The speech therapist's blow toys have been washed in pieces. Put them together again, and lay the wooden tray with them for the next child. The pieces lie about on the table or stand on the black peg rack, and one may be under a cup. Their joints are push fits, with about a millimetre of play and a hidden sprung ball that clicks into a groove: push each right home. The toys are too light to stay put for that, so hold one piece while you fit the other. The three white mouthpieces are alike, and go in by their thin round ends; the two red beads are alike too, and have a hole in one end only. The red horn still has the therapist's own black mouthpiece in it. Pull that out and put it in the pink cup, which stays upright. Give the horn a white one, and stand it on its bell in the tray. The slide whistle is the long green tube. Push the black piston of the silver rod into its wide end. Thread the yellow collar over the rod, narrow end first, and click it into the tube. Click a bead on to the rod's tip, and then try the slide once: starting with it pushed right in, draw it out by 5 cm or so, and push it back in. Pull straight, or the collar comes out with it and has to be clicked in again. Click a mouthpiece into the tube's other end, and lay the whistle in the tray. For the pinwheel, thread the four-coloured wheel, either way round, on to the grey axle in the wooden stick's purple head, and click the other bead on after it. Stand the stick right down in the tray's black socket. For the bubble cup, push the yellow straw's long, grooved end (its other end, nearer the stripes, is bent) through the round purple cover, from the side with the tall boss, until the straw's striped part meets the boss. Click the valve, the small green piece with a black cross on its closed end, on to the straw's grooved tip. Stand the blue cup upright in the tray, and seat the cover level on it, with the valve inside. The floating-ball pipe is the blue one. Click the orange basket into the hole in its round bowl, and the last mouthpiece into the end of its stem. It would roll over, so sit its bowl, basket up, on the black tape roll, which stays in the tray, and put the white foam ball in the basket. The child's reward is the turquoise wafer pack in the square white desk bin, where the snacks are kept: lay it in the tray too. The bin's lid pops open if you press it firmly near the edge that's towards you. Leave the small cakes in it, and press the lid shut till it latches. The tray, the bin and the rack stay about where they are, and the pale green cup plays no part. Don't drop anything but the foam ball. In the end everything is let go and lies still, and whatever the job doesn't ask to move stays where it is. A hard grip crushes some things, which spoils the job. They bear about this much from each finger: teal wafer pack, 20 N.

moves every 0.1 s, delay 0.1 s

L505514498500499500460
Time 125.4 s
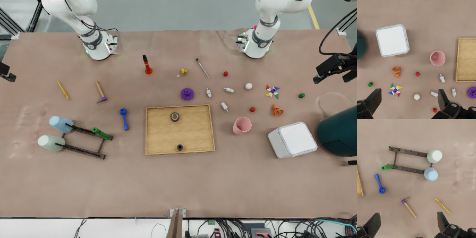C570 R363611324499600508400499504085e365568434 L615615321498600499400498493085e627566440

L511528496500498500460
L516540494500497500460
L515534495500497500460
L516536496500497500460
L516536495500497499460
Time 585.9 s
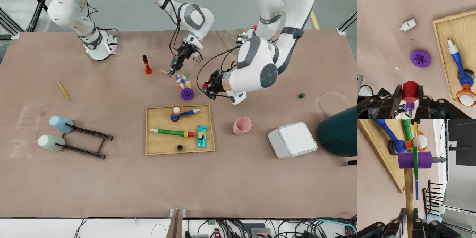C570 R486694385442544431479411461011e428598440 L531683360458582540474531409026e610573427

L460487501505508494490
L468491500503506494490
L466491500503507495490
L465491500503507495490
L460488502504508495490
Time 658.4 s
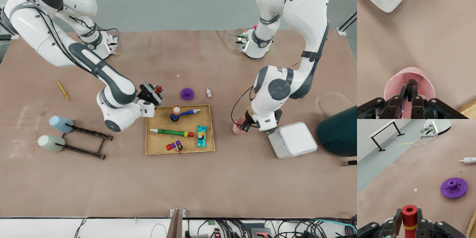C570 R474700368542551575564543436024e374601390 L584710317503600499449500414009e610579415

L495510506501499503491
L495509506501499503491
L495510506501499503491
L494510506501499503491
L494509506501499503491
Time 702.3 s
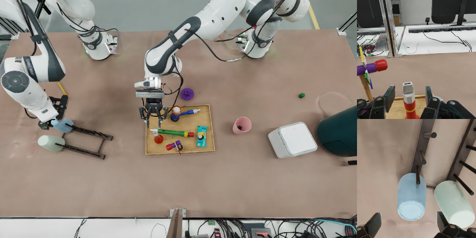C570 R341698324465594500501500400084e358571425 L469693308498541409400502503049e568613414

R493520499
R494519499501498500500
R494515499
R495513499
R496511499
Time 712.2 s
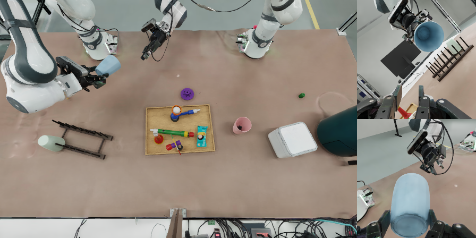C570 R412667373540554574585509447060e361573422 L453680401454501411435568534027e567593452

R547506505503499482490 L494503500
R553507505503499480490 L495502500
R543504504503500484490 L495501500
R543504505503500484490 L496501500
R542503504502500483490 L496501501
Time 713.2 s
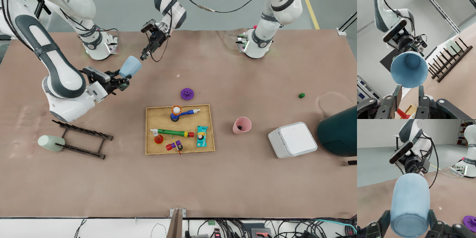C570 R435676376550537579586491450060e360581409 L452681401453500412435568535027e566594451

R525493498500501489490 L498501501
R522492498500501490490 L498501501
R521492497500501490490 L498501501
R520492497500501491490 L498501501
R521492497501501491490 L498501500
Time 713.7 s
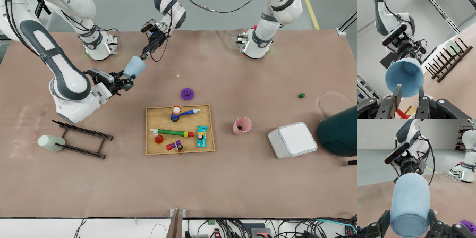C570 R440678377551534579586487450060e360583407 L452681401453500412435568535027e566594451

R522492497501501490490
R519491497501501491490
R516491497500501492490
R514490496500501493490e494504496
R513489496500502493490e494503497
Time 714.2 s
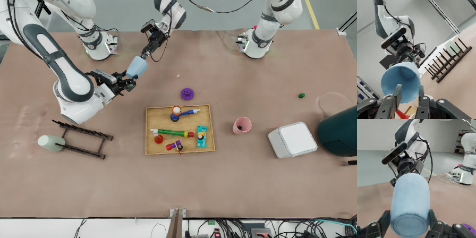C570 R442679377552532579585485450060e360584405 L451681401453500412435568535027e566594451

R511488496500502493490
R509488496500502494490
R507489496500502494490
R508489497500501494490
R508489497501501494490
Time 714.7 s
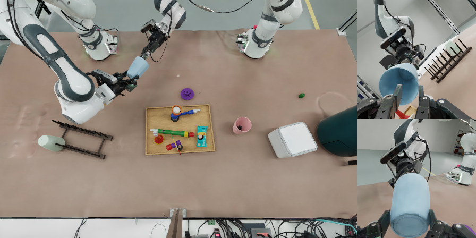C570 R444679377552532579585484450060e360584405 L451681401453500412435567535027e566594451

R508489497501501494490
R508489497501501494490
R507489497500501494490
R507488497500501494490
R507489497500501495490
R506490497500501495490
R506491498501501495490
R505491498501501495490
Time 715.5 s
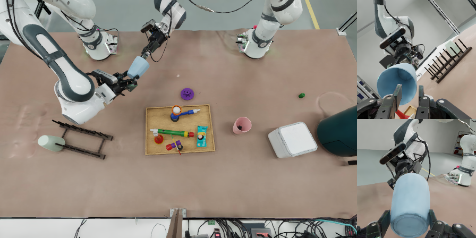C570 R444678377553532579585483450060e360585405 L451681401453500412435567535027e566594451

R505491498501501495490
R505491498501501495490
R505491498501501495490
R505491498501501495490
R504492499500501496490
R504492499500501496490
R503493500500501497490
R503493500501501497490
R503493500501501497490
R503493500501501497490
R503493500501501497490
R503493500501501497490
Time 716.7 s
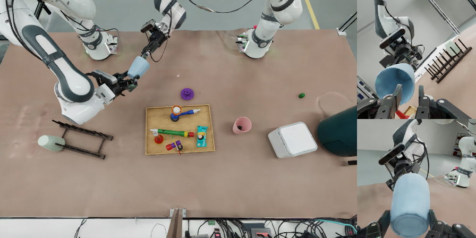C570 R445677376554531579584482449060e359585404 L451681401453500412435567535027e566594452

R502494501
R501496501
R500498502
R500499502
R500499502
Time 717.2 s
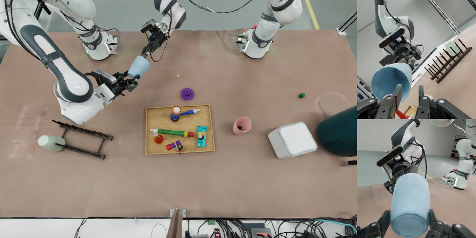C570 R445676376555529578583480448060e359585404 L451681401453500412435567535027e566594451

R500499502 L497500492
R500499502 L495499486
L495499485
L493500483501499500500
L493501484
L492501485
L494502488
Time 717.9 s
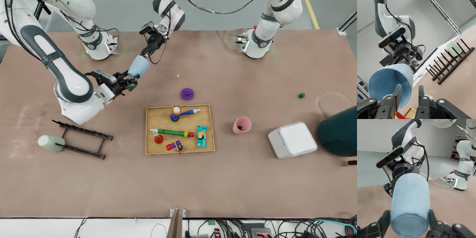C570 R445676376555529578583480449060e359585404 L450680396453500412434567535027e565595451

L495502489
L495502490
L495501490
L494501489
L494501489
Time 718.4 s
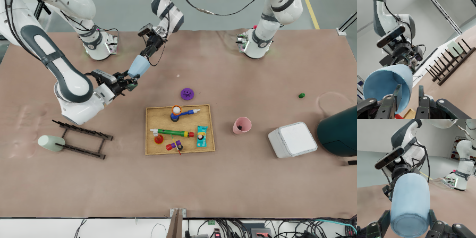C570 R445676376555529578584480449060e359585404 L448680393453500412434567535027e565596449

L496501491
L497501494
L498501496
L498501497
L498501497
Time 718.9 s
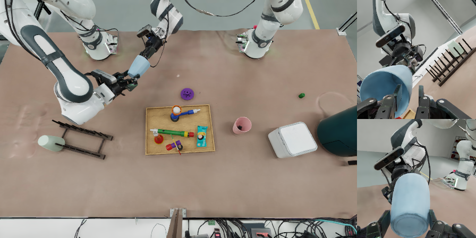C570 R445676376555528578583480449060e359585404 L447680391453500412434566535027e564596449

L499501497
L499501497
L499501498
L499500498
L499500498
L499500498
L499500498
L499501498
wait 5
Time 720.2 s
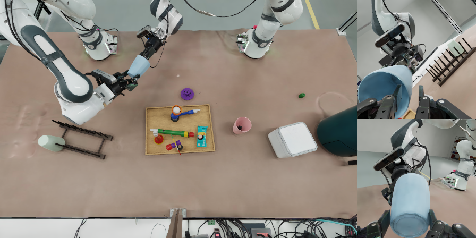C570 R445676376555528579583480449060e359585404 L447681391453500412434567535027e564596448

hold
L500499501
L500498502
L501499502
L501499502
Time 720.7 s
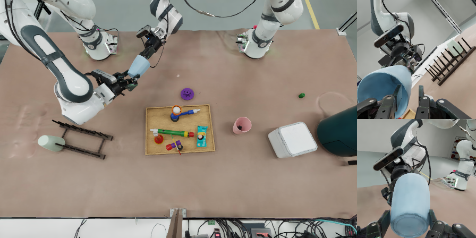C570 R445676376555528579583480449060e359585404 L446681391453501412435567535027e564597448

L501499501500500500474
L502499501500500500474
L502499500500500500476
L501500501500500500492
R502499500 L501500502
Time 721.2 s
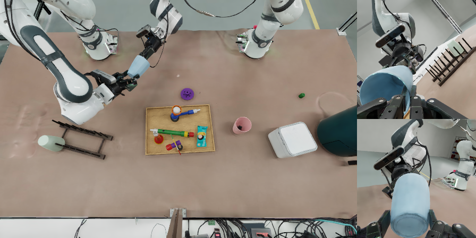C570 R445676376555528578583480449060e359585404 L446680391453500411434567535005e564597448

R502499500 L501501502
R502499500 L501501502
L501501502
R502499500 L501501502
L501501502
L501501502
L501501502
L501501502
L501501502
L501501502
L501501502
L501501502
L501501502
L501501502
R502499500500500501526 L501501502
R502499500500500501526 L501501502
R502499500500500501526 L501501502
R500500500499500501519 L501500502
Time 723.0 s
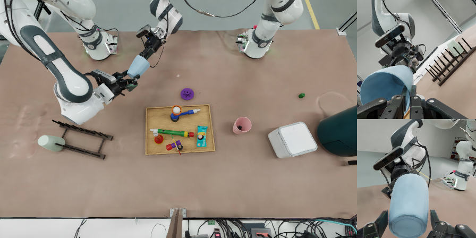C570 R446675376555528578583479449072e359585404 L446681391453501412435567535004e564597448

R497502499499500501508 L502498500
R495503498 L502497499
R495504497 L502497499
R495504497 L502497499
R495504497 L502497499
R495504498 L502497499
R495504497 L502497499
R495504498 L502497499
R492502493 L502497499
R489500489 L502497499
R485498483 L502497499
R481496478 L502497499
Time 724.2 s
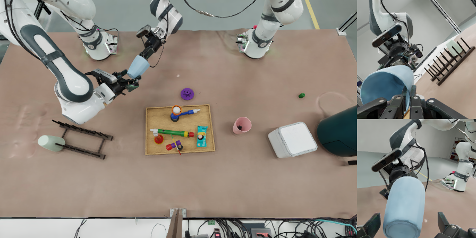C570 R446675376556528578583479448085e359585404 L446681392453501412435567535004e564597448

R477494476 L501497500
R475493474 L501498500
R472498477495499507500 L505501493505500494496
R469503479490500512500e494491511 L509505485509500487496
R467506483486501516500e499481524 L514508478514501481496
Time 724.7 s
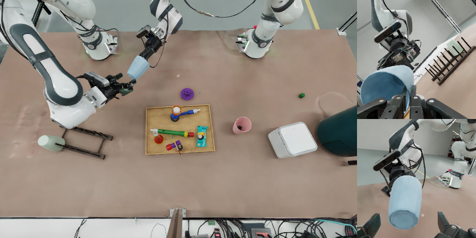C570 R441672368557531576582479447085e358584405 L446681391453502412436568536004e565596447

R467506485482503518500 L519508473517500479496
R466505487480504520500 L523507472518501478496
R465506491479504521500 L524508475518501478496
R464508493478504522500 L523510478518503478496
R463509494478505522500 L522512481518503479496
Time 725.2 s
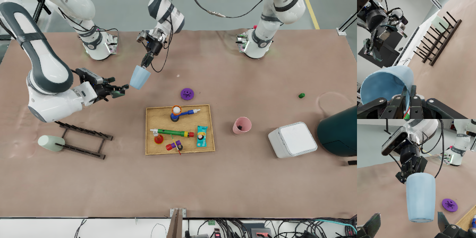C570 R434671360554554565582483446085e359578414 L450684380455529416457575549004e572590441

R462509493479505521500 L520513482518504480496
R461509493479506521500 L519512482518505480496
R459509492479506520500 L516511482518506481496
R459508491479506520500 L513509481518507482496
R465507495485504516500 L510508481518507483496
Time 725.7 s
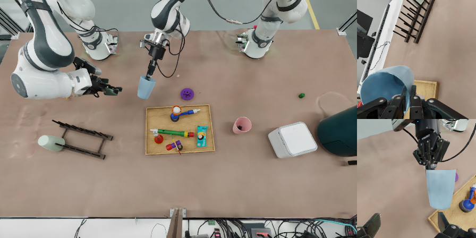C570 R426672356544578544581486443085e366569431 L459690371463557427481572566004e578586434

R473506499491502511500 L508508480518508483496
R479505500495501507500 L506507480519509484496
R483506499497500505500 L504508480519509485496
R484506498499500504500 L502509480520510486496
R485506498499500504500 L500512479520510487496
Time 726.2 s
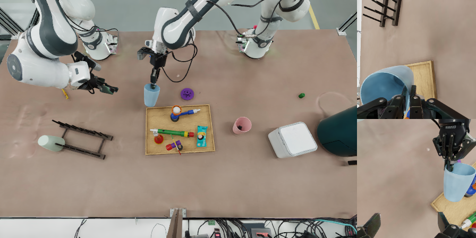C570 R422673356538586534580488441085e371567440 L466692363474579445506558581004e583586426

R486505498499499504500 L500515478520510487496
R486505498499499504500 L499517477521510488496
R487504498499499504500 L497517478522510488496
R487504498499499504500 L496517477522510489496
R487504498499499504500 L495517478523510490496
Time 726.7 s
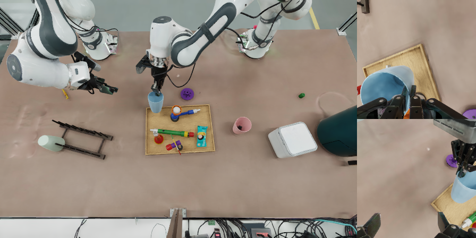C570 R421673356538586534580488441085e371567440 L473696354487593466528536589004e585591416

R487504498499499503500 L493516480522509492496
R487504498499499503500 L490514485519506495496
R489504498499499503500 L487515489516504498496
R490503498 L487515493513503500496
R491503499 L487514496511502501496
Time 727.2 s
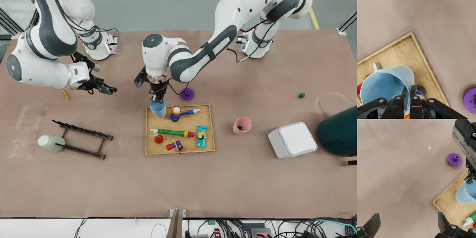C570 R420673355537586534580489441085e371567440 L476700347498599484541515590004e583601407

R491503499 L489512497510501501496
R492503499 L489507499509500502496
R492503499 L489507501507499503496
R492503499 L488507502506499504496
R492503499 L489509503506499504496
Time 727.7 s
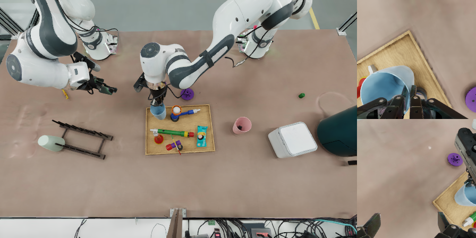C570 R420673355537586534580489441085e371567440 L476704345500599489543510590004e581607404

R492503499 L489508503506499504496
R493502499 L489507502505499504496
R495502499 L488505502505499504496
R497501499 L488503501505499504496
R498501499 L488502501505499504496
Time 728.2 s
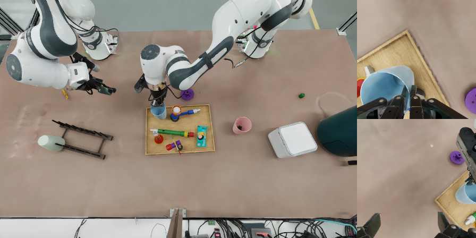C570 R418674355535587534581490442085e371567440 L476706346501599490543509590004e580608404

R498500500 L488502501505499504496
L488502501505499504496
L488502501505499504496
L488502501505499504496
L489502501504499504496
L493502500503499503496
L497502500
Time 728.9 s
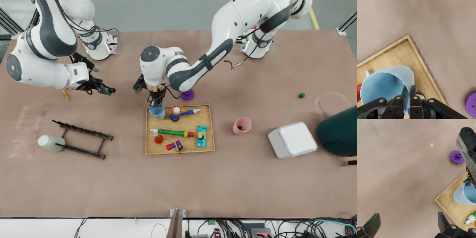C570 R418674355535587534581490442085e371567440 L474706346498600493543507590004e580609403

hold
hold
L499498501
L499498501
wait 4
L501503498
L501507497500500502496
L500508498
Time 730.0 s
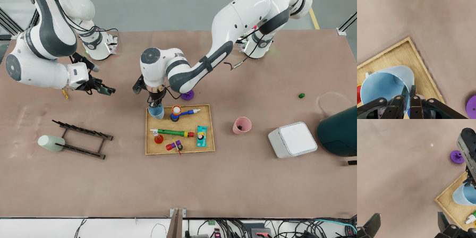C570 R418674355535587534581490442085e370567440 L473706346497600494542507590004e580610402

L500510498499501502496
L501511500
L502509502
L503508502
L503508502
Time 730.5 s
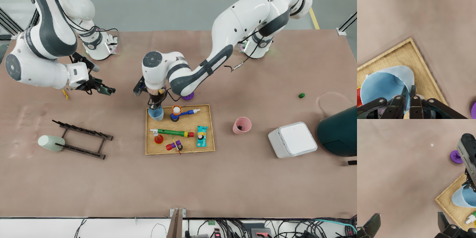C570 R418674355535587534581490442085e371567440 L472710345495600494542507590004e580612401

L504507501
L504507501
L504506501
L504505501
L505503500
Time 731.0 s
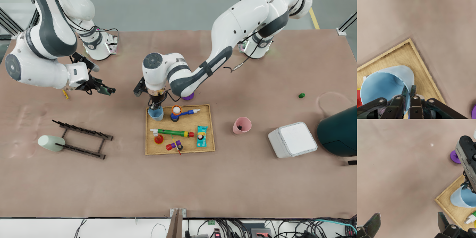C570 R418674355535587534581490442085e371567440 L472711345494600495542507590004e580612401

L505503500
L505502500
L505502500
L505502500
L505502500
L505502500
L505502500
L505502500
L503501500
L501500500
R487506502502507504461 L501500500498500499518
R473512505504513509461 L501500500498500499518
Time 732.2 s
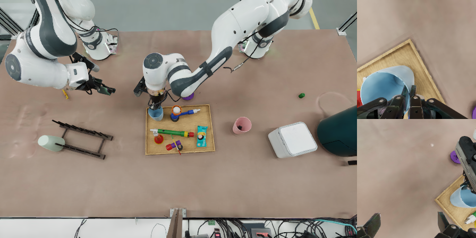C570 R418674355535587534581490442085e371567441 L472711345494600495542507590004e580612401

R461517508505519513462 L502493500498500499518
R456519509505523515477 L502485499498500499505
R454519508504525516491 L503473499
R453520507503525517500 L503463500
R453520507502525517500 L505456502
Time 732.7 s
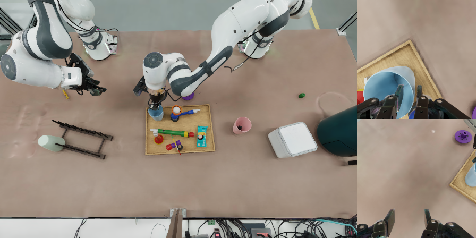C570 R404679358530589534567506426046e371566443 L472710345493600494543508590022e580611402

R453520507502525517500 L507454504
R454520507501525516500 L518469514501496492540
R455520507501525516500 L529486524501493486540
R467515504500519512500 L526497524502492487540
R467514504500519512500 L528505529500490485540
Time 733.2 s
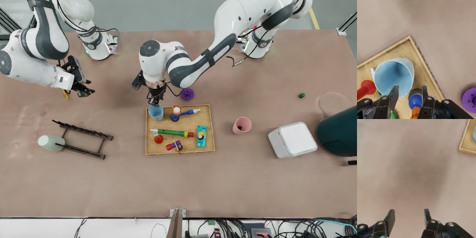C570 R388686362522593530541519411046e372565447 L475700347499600493542507591043e581606404

R465515504500521512500 L532507530499489483531
R471512503500517511500 L528504523498491485519
R467514504499518511500 L531502523496490484506
R464515504499520512500 L534501524495489482500
R470512503499517510500 L530498518495491485500
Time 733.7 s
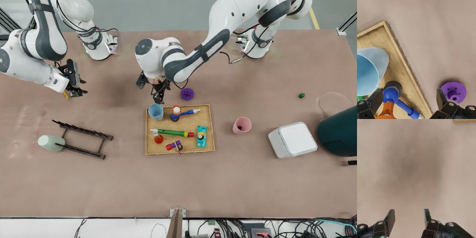C570 R377691364516595528520524405046e373565449 L484705358517599496534498594081e578605407

R467514504499518511500 L531499520494491483500
R464515504499520512500 L534500521493490482500
R471512503499517510500 L529498516493492484500
R468514504498519511500 L530501517492492483500
R464514504498520512500 L532502519491491482500
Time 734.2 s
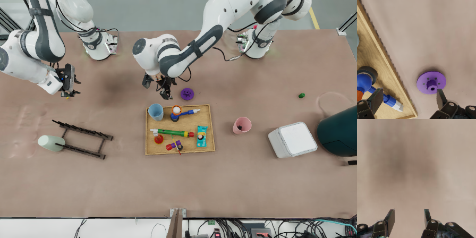C570 R365696367511596525496526404046e373565450 L494709367535593498523494597081e575605411

R470512503498517510500 L527501514492493485500
R467513505498518510500 L526504514492493485500
R463515505497521511500 L527507513491493484500
R457517506496524513500 L526510507492494487500
R453519507496526514500 L521515502493496491500
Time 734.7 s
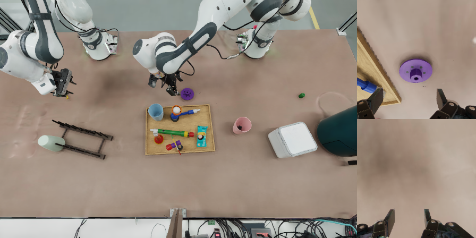C570 R353701369505597523472523407046e372565449 L504712375552586497514495599081e573606414

R453520508496526514500e489500495 L513511498495498495500
R454520507496526513500e486500492 L507505495495499497500
R456522506495526512500 L502500494495499498500
R462523504495525510500 L499497494495500499500
R474521501496519507500 L498497494495500499500
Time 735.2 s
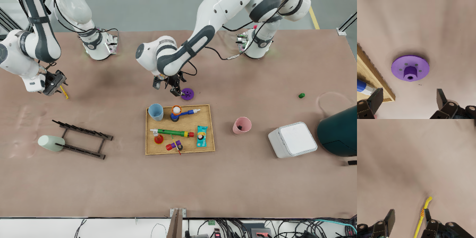C570 R335706373494598518442511419046e370565449 L509716376556583497512495599081e572606414

R478521499496517505500 L498497494495500499500
R481521498496515504500 L498497495496500499500
R482520497496514504500 L498497495496500499500
R485520497497513503500 L498497495496500499500
R490517496497510502500 L498497495496500499500
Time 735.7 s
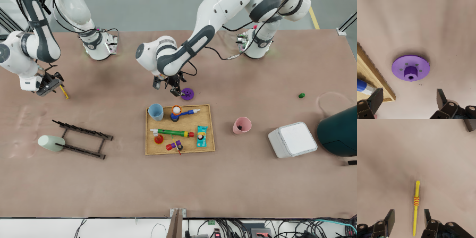C570 R325711375488598516427503432046e367565446 L509716376556583497512496599081e572606414

R495517495498507501500 L498497495496500499500
R497516495498504500500 L498497496496499499500
R499517495498503499500 L498497498497499499500
R499518495498503499500 L498497499
R499518496498503499500 L498498499
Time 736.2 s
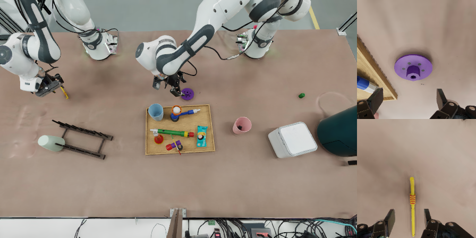C570 R323714376487598516424501435046e364566444 L509716375557582495512498599081e572606414

R499518496498503499500 L499498498
R500515495498503499500 L499498498
R501512494498503499500 L499498498
R502510493498503499500 L499498498
R502508493498503499500 L499498498
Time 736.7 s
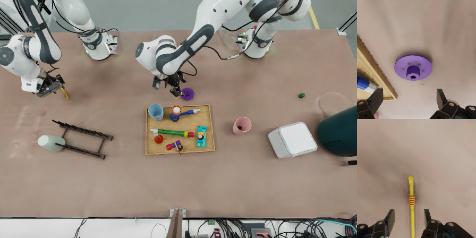C570 R322716377487598516423500436046e361566442 L509716375557582494512499599081e572606414

R502508493 L499498499
R502508493 L499498499
R502508493 L499498499
R502508493
R502508493
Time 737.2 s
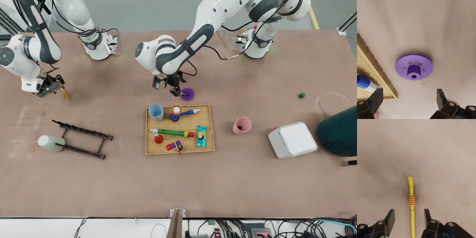C570 R322717377487598516423500437046e361566442 L509716375557582494511499599081e571606414

R502508494
R502506496
R501503496 L499502501
R501500496 L499502501
R500499496 L499502501
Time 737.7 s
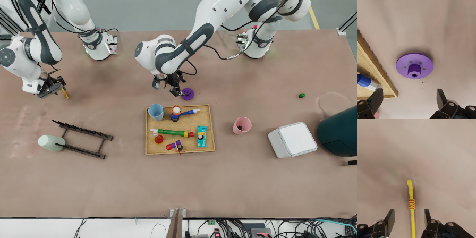C570 R322719376489598515421500438046e359566440 L509715375557582494511500599081e571607414

R500498496
R500498496
R500498496
R500498496
R500498496
R500498496
R500499497
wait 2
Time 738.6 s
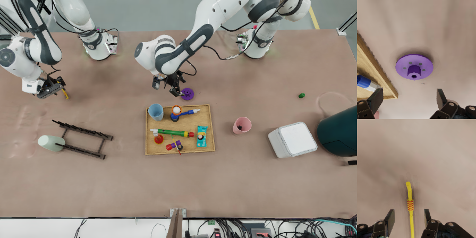C570 R322718375488598514422500438046e359566440 L509716375557582494511499599081e571607414

hold
hold
R504500496501499499500 L502501499506502505461
R509500492 L503502498513504510461
R511500489501498498500 L505503497518505515463
R513500489501499498500 L509503499523505518480
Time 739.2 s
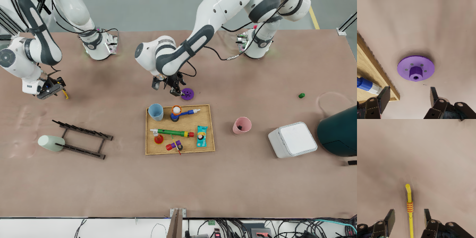C570 R323718373488598514422499437046e358567440 L508716373555584495514496599055e572607413

R510500493 L513501502524505520495
R508500496 L515498506523506521500
R506500499 L514495509521507521500
R505499500 L514494511520507522500
R504499501 L513493512519507522500
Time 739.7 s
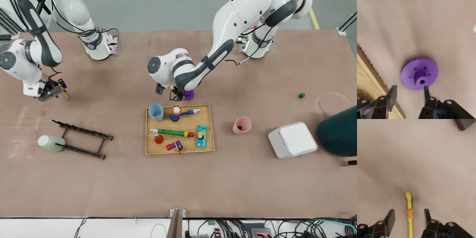C570 R325719371489599513423500437046e357567439 L509719369535592516524475594042e583604404

R504499501 L513494512518507523500
R504499501 L513494511517507523500
R504499501 L513495510517507524500
R504499501 L512495510516507524500
R504499501 L511494509515506525500
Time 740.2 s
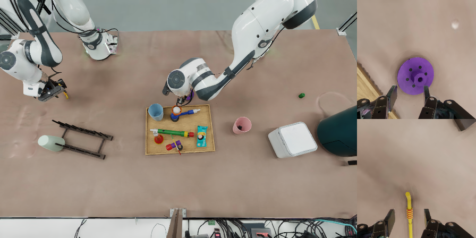C570 R325719371489599513423500437046e357567439 L512720369513593534541464584042e596601398

R504499501 L510495509514506526500
R504499500 L508496509513505526500
R503499500 L506497508512505527500
R502499500 L504498508512504528500
R502500500 L502499508512504529500
